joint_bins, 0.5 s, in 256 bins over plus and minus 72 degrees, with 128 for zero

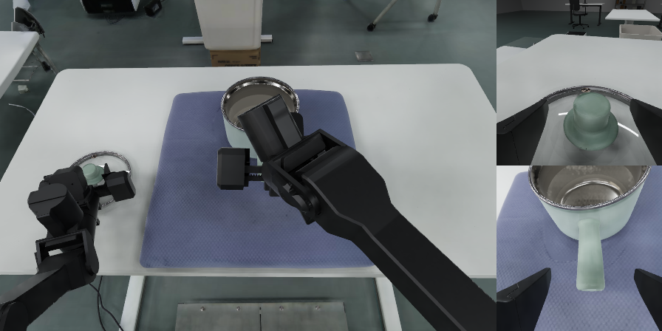R joints 37 103 105 -52 15 30, 403 -2 153, 65 16 -74, 8 -99 -15, 72. L joints 16 97 42 41 -1 0, 455 384 44, 93 28 -25, 29 -96 0, 72. Camera 88 17 612, 56 3 -83, 2 -100 -3

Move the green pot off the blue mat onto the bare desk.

125 137 126 140 126 127 172 128 104 114 118 128 128 255
